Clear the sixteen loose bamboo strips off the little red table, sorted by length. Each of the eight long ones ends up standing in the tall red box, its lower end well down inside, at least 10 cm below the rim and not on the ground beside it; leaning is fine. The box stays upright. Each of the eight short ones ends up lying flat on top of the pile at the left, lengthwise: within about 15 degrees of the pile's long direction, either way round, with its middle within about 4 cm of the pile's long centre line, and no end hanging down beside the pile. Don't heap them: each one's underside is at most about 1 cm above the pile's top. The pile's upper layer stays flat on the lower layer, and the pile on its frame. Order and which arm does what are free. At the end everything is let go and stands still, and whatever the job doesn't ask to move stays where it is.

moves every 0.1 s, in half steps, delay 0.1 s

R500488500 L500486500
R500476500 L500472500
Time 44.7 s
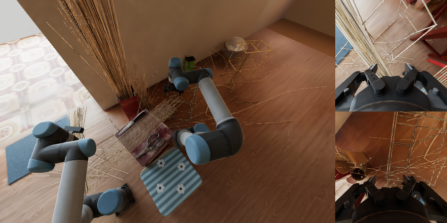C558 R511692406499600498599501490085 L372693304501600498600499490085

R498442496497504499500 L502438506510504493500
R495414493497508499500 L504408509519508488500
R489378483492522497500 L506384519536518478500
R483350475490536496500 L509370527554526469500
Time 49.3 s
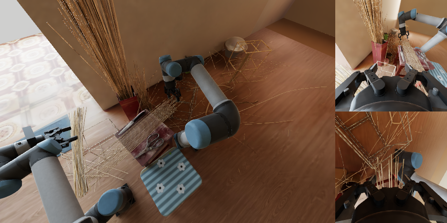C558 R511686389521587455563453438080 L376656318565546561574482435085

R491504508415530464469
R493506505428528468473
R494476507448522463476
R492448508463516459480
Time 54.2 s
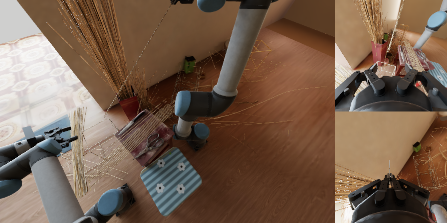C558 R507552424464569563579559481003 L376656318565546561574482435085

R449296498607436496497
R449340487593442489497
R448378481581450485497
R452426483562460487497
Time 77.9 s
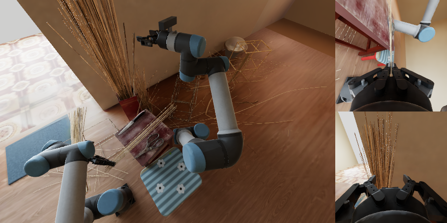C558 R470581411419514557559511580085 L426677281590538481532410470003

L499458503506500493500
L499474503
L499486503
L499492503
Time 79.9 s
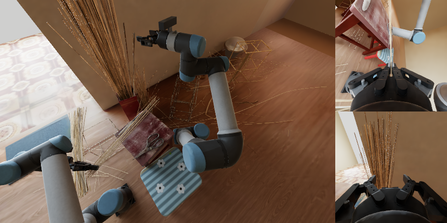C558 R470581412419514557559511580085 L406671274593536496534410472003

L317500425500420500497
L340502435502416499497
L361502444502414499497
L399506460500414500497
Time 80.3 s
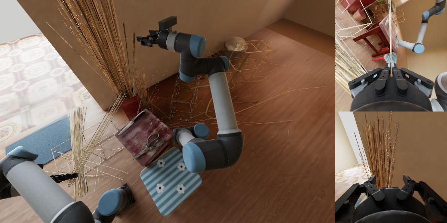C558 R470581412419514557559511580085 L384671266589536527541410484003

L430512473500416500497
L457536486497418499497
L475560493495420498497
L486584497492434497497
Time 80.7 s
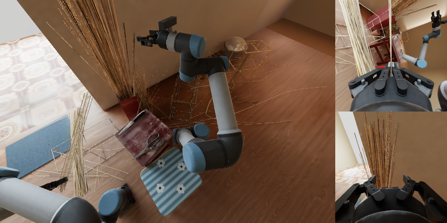C558 R470581412419514557559511580085 L374672263574537556544410500003

L493602499490446496497
L497602499488464497497
L500598500488478497497
L502582499490488496497
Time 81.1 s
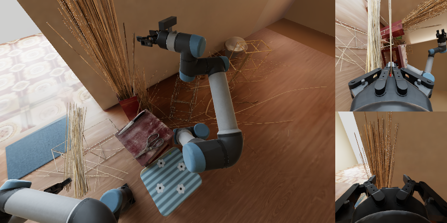C558 R470581412419514557559511580085 L373683263560539571542410514003

L502568499492494497497
L504546498494498496497
L504530498
L504518498
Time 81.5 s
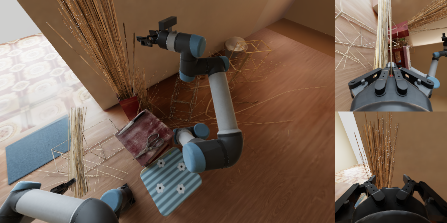C558 R470581412419514557559511580085 L373691263557540571540410519003

L502512499
L502508499
L502506499
L502504499
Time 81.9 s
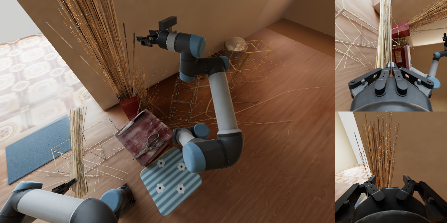C558 R470581412419514557559511580085 L373693263558541571539410520003

hold
hold
hold
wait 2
L503488501499500503514
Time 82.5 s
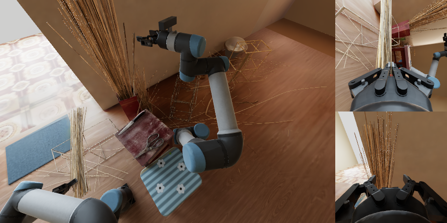C558 R470581412419514557559511580085 L373693262558541571539410520003

L505478502500498504513
L506482504490500528513
L506486504481500552513
L503496501470500573508
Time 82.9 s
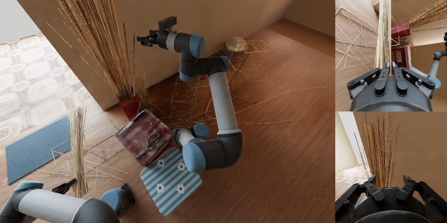C558 R470581412419514557559511580085 L374692263556544570542412521012

L498502501466500588500
L488504497468498583500
L480504493472498577500
L478484494479496559517
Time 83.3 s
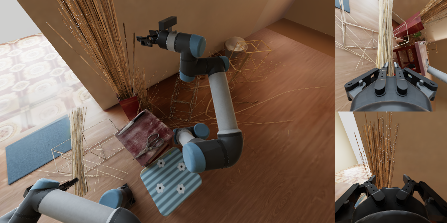C558 R470581412419514557559511580085 L374692263539568562568433531016

L481466495486498543517
L487432499491498525535
L492404501495498515535
L499388507497500508540
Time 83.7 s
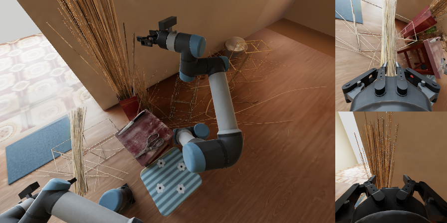C558 R470581412419514557559511580085 L372689262524579557579450536029

L504380509500500504535
L513398514499500503540
L518416516501500502534
L516444513501500502526
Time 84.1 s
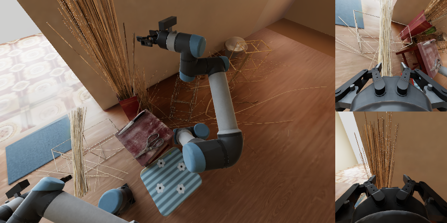C558 R470581412419514557559511580085 L372677263522580556580452536058

L513464510501500502518
L507478506501500502509
L503488503
L501492502
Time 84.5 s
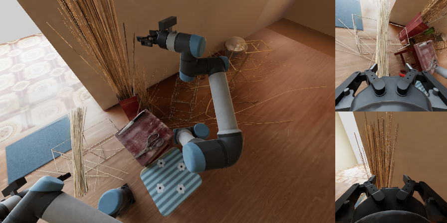C558 R470581412419514557559511580085 L373672264522580556580453536085

L500494500
L500494500
L500496500
hold
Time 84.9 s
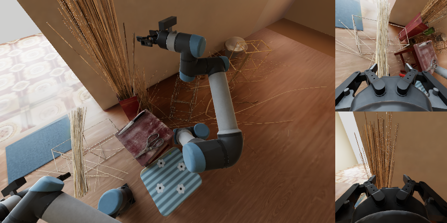C558 R470581412419514557559511580085 L374671265521580556581453536085

hold
hold
hold
hold
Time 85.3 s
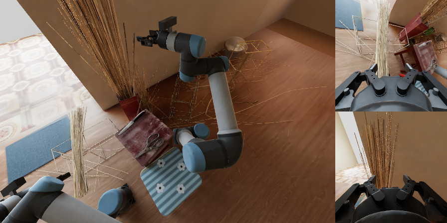C558 R470581412419514557559511580085 L374670265521580556581453536085

hold
hold
hold
hold
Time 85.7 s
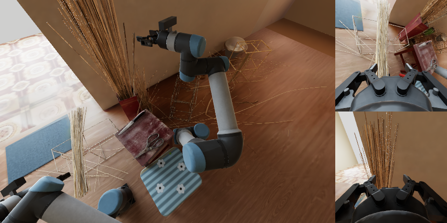C558 R470581412419514557559511580085 L374670265521580556581453536085

hold
hold
hold
hold
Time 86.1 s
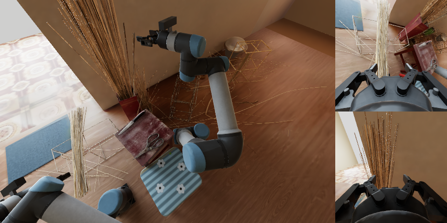C558 R470581412419514557559511580085 L374670265521580556581453536085

done
